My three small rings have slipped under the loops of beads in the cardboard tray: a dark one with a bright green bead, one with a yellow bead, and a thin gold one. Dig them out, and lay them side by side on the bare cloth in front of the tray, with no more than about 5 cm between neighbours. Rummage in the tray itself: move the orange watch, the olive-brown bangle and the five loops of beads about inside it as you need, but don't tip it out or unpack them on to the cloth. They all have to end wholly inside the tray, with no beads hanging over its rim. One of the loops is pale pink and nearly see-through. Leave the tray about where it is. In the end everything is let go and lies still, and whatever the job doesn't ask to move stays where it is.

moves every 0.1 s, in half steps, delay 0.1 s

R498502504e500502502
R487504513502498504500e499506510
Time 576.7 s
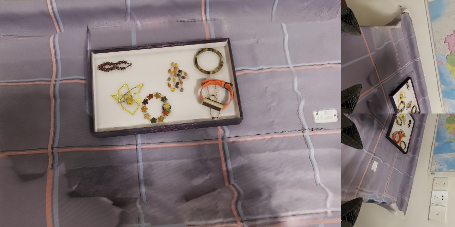C571 R612660285461556573588501547092e588644174 L394664267523559578596500471092e438644161

R472508529503496510500e499512520
R458512544505494516500e496518530
R441516557505492518500e496522540
R424516570505490522500e495526550
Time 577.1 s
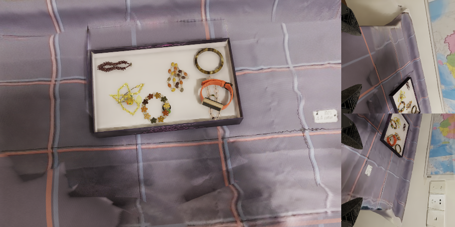C571 R605662291454551573587507550092e588646178 L394664267523559578596500471092e438644161

R406514579505486524500e493528560
R389510586505484526500e492528570
R371506591505480526500e490526576
R353502592505476526500e488524583
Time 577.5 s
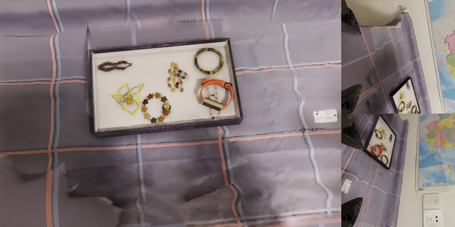C571 R583666309438539568578521559092e586652192 L394664267523559578596500471092e438644161

R337496589503474524500e485522589
R321492583499470522500e485516595
R310486572499466518500e485510599
R303484558499464512500e483504601
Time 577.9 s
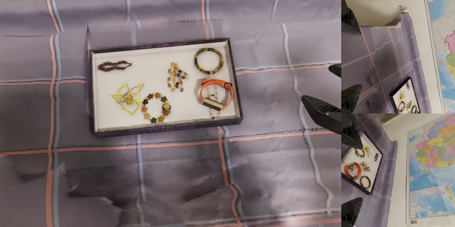C571 R553666324423529556563531571092e583655207 L394664267523559578596500471092e438644161

R299486541498464506500e483496601
R302488523496462500500e483490601
R307494508496460494500e480482603
R320504494497462486500e481476601
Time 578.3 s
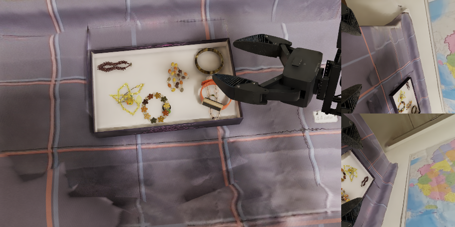C571 R509664331409528531540536584092e579654229 L394664267523559578596500471092e438644161

R339518481497464480500e481470595
R361532473499466474500e483464589
R387546470502468468500e485460585
R413556471504472464500e486456579
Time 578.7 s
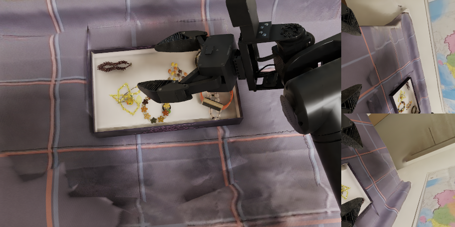C571 R480671326411544509525532592092e575647247 L394664267523559578596500471092e438644161

R441566477504476462500e486454573
R469574484506480458500e488452567
R494576496508484456500e491452562
R516572507510486458500e491452554
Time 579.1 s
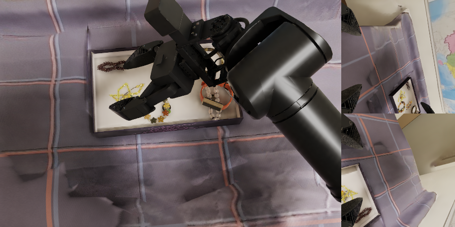C571 R472685322426567499519522596092e573638260 L394664267523559578596500471092e438644161

R533570518510490458500e493454548
R549564527512494461500e496456542
R554552531512496465500e498460536
R558542535512498469500e498464530
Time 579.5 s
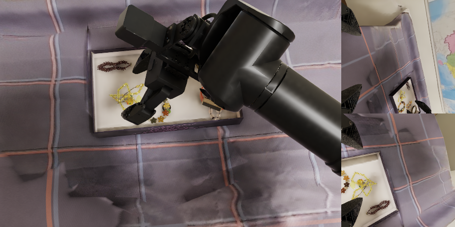C571 R480698326446584502518510598092e571630269 L394664267523559578596500471092e438644161

R554532535511498473500e497470524
R548524531509498478500e499476518
R539516524507500484500e499482514
R525508517505502490500e500488508
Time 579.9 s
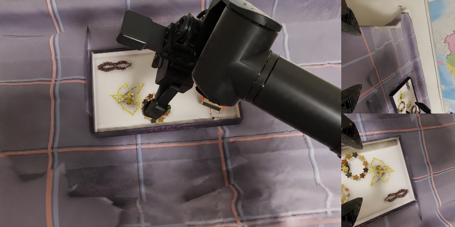C571 R489703332460591507518501598092e571626273 L394664267523559578596500471092e438644161

R512502509e498494504
R504500504
hold
hold
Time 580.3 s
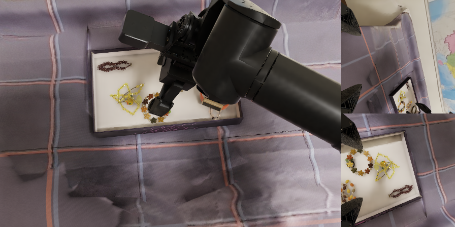C571 R491704333461592508519500598092e571625273 L394664267523559578596500471092e438644161

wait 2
R504502500500500500460
R504506498500498500460
R504506500500498500460
R504506498498500498460
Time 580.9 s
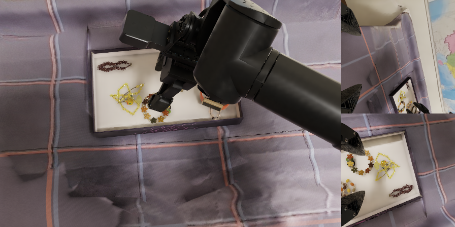C571 R491704333461592507518500598063e571624273 L394664267523559578596500471092e438644161

R506508500500500498470
R502506500500500500481
R502508498500500500491
R504510498
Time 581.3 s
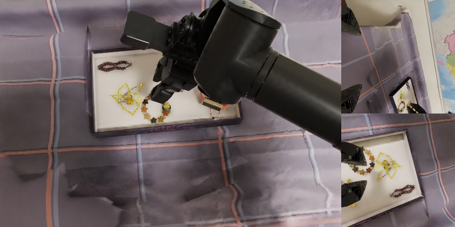C571 R492705333462592507518500598028e571625273 L394664267523559578596500471092e438644161

R502510498
R502512498
R502512496
R502512496e506494502
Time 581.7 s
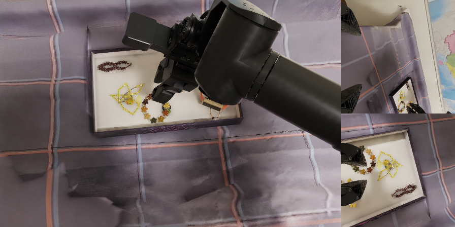C571 R492706333462592507519500598026e571625273 L394664267523559578596500471092e438644161

R500508498e506492504
R506506502
R504506502
R504510500
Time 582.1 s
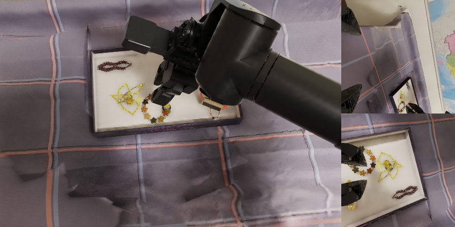C571 R492708333462592507518500598026e571624274 L394664267523559578596500471092e438644161

R504512500
R504512498
R502512496
R500510496
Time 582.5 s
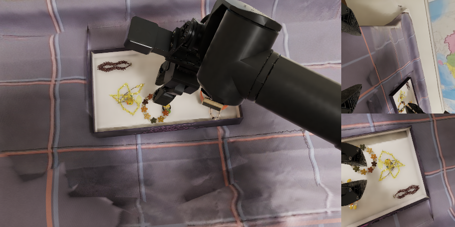C571 R492709333462592507518500598026e571625273 L394664267523559578596500471092e438644161

R500510496
R500510498
R498510496
R498508496
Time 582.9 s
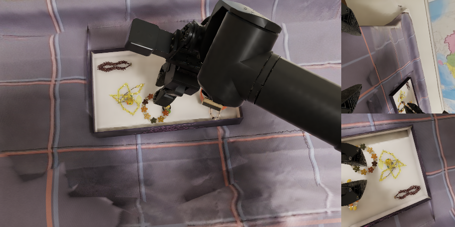C571 R493711333462592507519500598026e571625273 L394664267523559578596500471092e438644161

R498508496
R498510498e500494504
R500512498e500494504
R502508502
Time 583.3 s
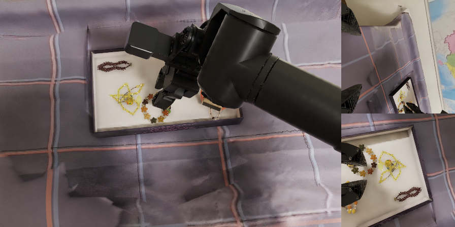C571 R492712332462592507518500598026e571625273 L394664267523559578596500471092e438644161

R502508502
R500508500
R498508498
R498510496
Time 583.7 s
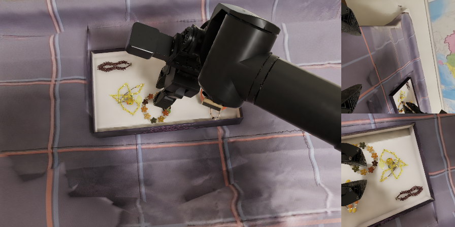C571 R493713333462592507519500598026e571625273 L394664267523559578596500471092e438644161

R498512496
R498512496
R500512498
R500500500
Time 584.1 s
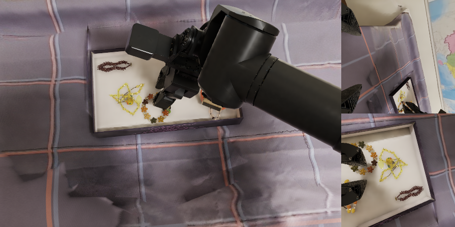C571 R492714333462592508518500598026e570625273 L394664267523559578596500471092e438644161

R500500500
hold
hold
R500502500502500500474
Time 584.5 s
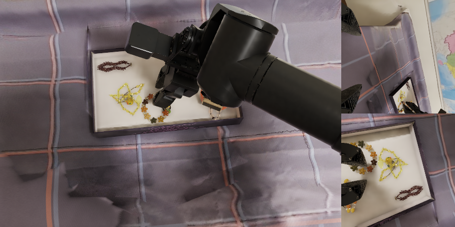C571 R492714333462592507519500598026e570625273 L394664267523559578596500471092e438644161

R500502500502500500474
R500502496500500502483
R502502498500500500489
R502502498500500500489
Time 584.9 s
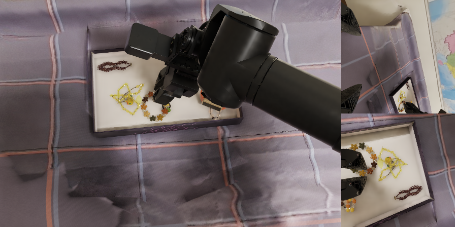C571 R492714334462592508518499598012e570625273 L394664267523559578596500471092e438644161

R500502498500500500489
R500492494
R501482490
R498464496
R496450502
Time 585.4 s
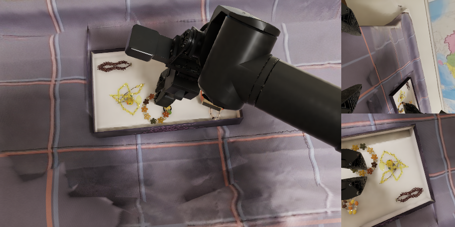C571 R493712331463592507519500598012e572624274 L394664267523559578596500471092e438644161

R493436528
R489430548502500504490
R489426559
R487426557504500504490
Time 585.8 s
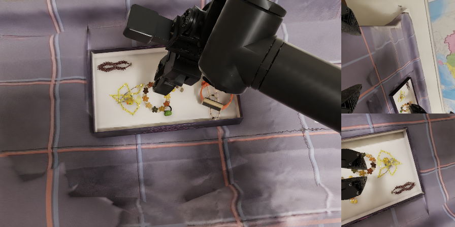C571 R492700337462592507519501598012e572619277 L394664267523559578596500471092e438644161

R488450537
R493478518
R496494502
R496494502
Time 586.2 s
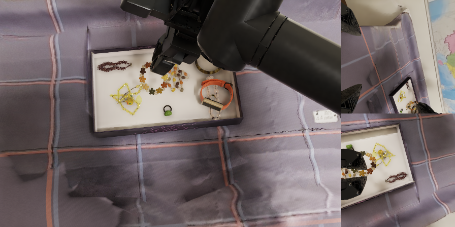C571 R491695342461592508519499598012e570616279 L394664267523559578596500471092e438644161

R496494502
R496496502
R496496502
R498496502
R498496502
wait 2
R496510504500504502490e498504498
R491534514502512508490e496514492
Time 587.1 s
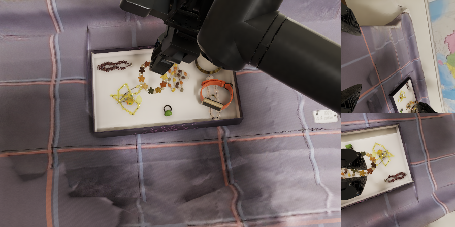C571 R490694343460591509519499598012e570616278 L394664267523559578596500471092e438644161

R491564522501524514490e495528486
R501584522501534514490e493536480
R507580520501534512490e493534480
R507556510500524508490e495524486
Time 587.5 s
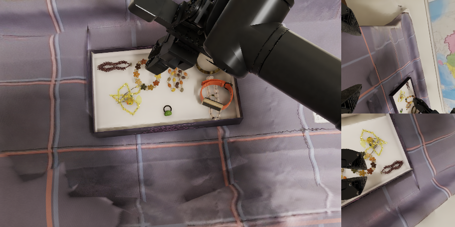C571 R489707349453586521539499592012e569620276 L394664267523559578596500471092e438644161

R508528500498512502490e496512494
R502508498
hold
R500504496
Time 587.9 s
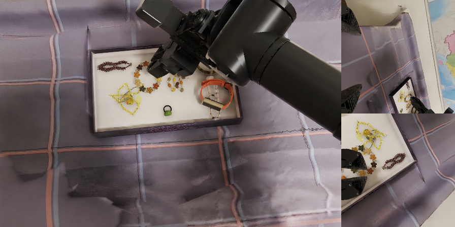C571 R489710349453586523544500590012e568622275 L394664267523559578596500471092e438644161

R502504498
R502504498
R502504498
R500504498
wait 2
R500500500500498500521
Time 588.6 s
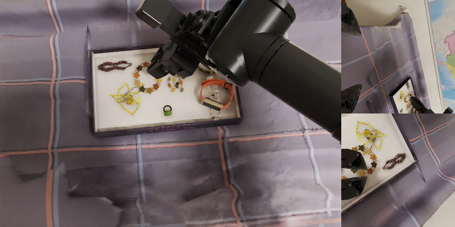C571 R490710349454586523544500590012e568622275 L394664267523559578596500471092e438644161

R500498500500500500521
R502498500500500500518
R500496500500500500508
R502492502
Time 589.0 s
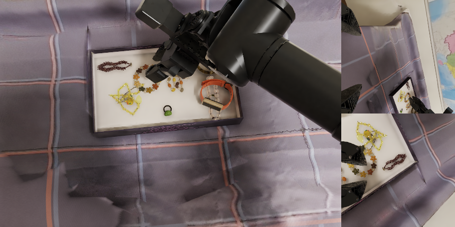C571 R489710348454586522543500590031e568622275 L394664267523559578596500471092e438644161

R502488500
R502476502
R502466504
R500474506
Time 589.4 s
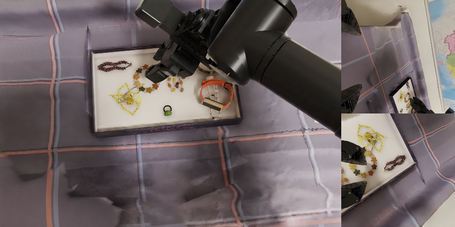C571 R490707348454586522544501590032e569622275 L394664267523559578596500471092e438644161

R500488506
hold
hold
R502498470499484490500e502490506
R515500403492456468500e503472516
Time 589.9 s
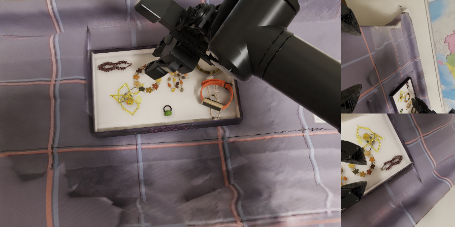C571 R490706346455587520540500592032e570620277 L394664267523559578596500471092e438644161

R542502360487438447500e503456524
R550498389490450453500e501460520
R533498454497478478500e503480510
R510500493500496494500
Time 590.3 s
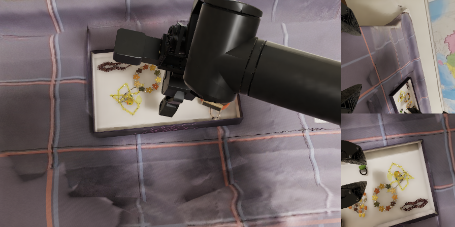C571 R497706325477597502510501600032e570615279 L394664267523559578596500471092e438644161

R506500504
hold
hold
hold
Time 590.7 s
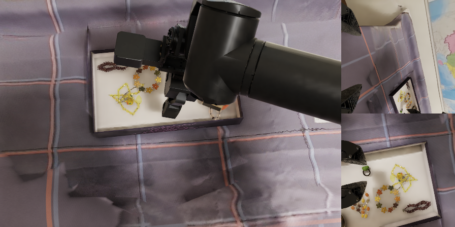C571 R498706325478598502510500599032e571614280 L394664267523559578596500471092e438644161

hold
R500508498502488500500
R502518494502476500500
R510526495500472500500
R512530497500472500500
R512526501500486498500
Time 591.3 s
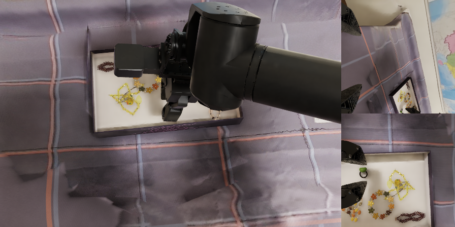C571 R497710324476597498490499600032e572613280 L394664267523559578596500471092e438644161

R510522501
R502514500
R500514496
R500510496
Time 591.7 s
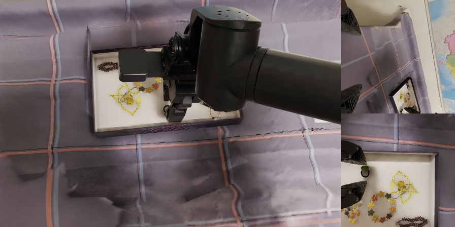C571 R499713325478597498489500599032e571614280 L394664267523559578596500471092e438644161

R498508496
R498506496500498500468
R498504496500498500468
R500504496500500500477
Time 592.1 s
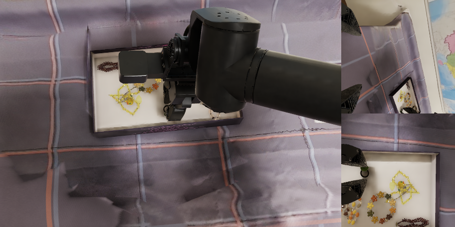C571 R499714325478597498489499599017e571614279 L394664267523559578596500471092e438644161

R500502498500500500485
R500502496500500500485
R500502496500500500485
R500490498
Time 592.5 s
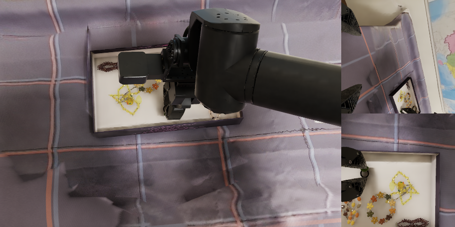C571 R498714324478597499489499599017e571614280 L394664267523559578596500471092e438644161

R502478498
R500454498
R500436496
R500422468
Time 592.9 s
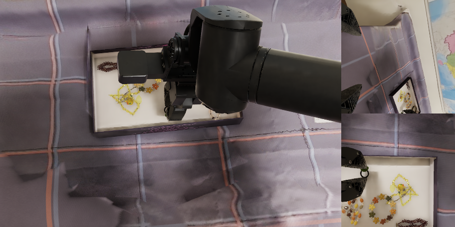C571 R499707322478598498489500599017e574612280 L394664267523559578596500471092e438644161

R501416442
R496444460
R494476492
R502496504
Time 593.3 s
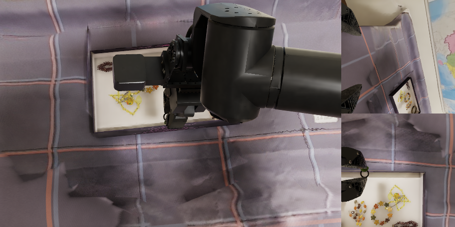C571 R499697314478597498489500599017e580608281 L394664267523559578596500471092e438644161

R502498504
R500498504
R500498504
hold
R498510492500504504490e506512494
R494540466498512508490e515546477
R496572432495520512490e526582455
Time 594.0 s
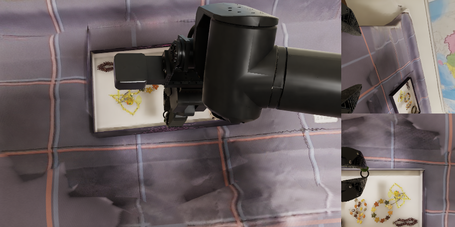C571 R499699314475597501493497600017e581613278 L394664267523559578596500471092e438644161

R501588408495526512490e533598438
R511578412495526510490e534588434
R509550436494516506490e523560449
R506522470496506502490e509526476
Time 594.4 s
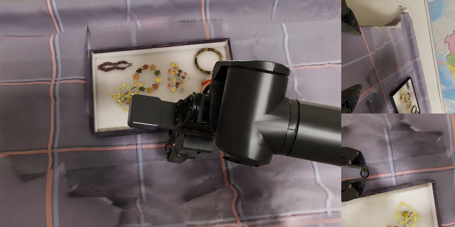C571 R500714299470595503509500600017e586626270 L394664267523559578596500471092e438644161

R498504492
hold
hold
hold
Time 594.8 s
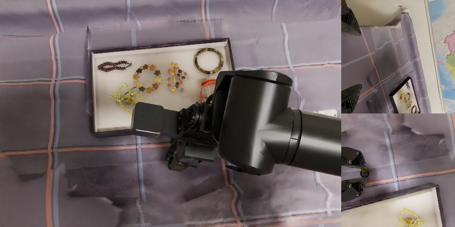C571 R500714299470595503510500600017e587628267 L394664267523559578596500471092e438644161

hold
R500500498498500500517
R500500500500500500517
R500498502500502500514
R500496502500500500506
